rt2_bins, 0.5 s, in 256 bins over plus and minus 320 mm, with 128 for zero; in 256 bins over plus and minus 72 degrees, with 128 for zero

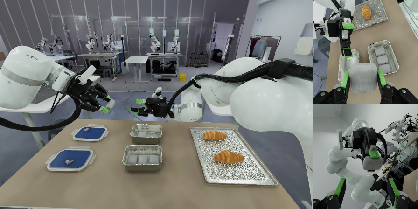R 477 64 293, -33 88 33, 46 46 -76, 76. L 446 164 307, 11 -77 -62, -94 12 -31, 48. Camera -83 -43 575, 90 0 -44, 1 -100 1

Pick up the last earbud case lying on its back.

0 125 148 130 145 140 131 24 133 131 136 128 127 127 227
